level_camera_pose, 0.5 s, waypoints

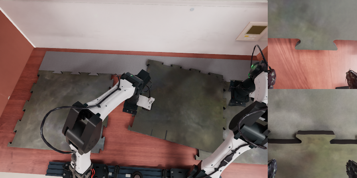R 510 732 316, 0 100 2, -28 2 -96, 82. L -11 740 276, -1 100 0, -25 0 -97, 82. Camera 832, -1 89 45, 100 1 0
R628683329500600502472502404082 L497685319499600500475500403082

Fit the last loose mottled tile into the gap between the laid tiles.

R628687328499600498474498404082 L498687317498600499474498404082
